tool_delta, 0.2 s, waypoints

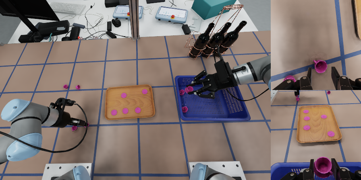R 245 518 229, -73 68 0, 0 0 100, 35. L -332 647 84, 29 96 -4, 95 -30 -14, 39. Camera 697, -4 91 41, 100 5 0

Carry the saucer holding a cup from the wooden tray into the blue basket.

R473504516500500500491 L500500500500500500499
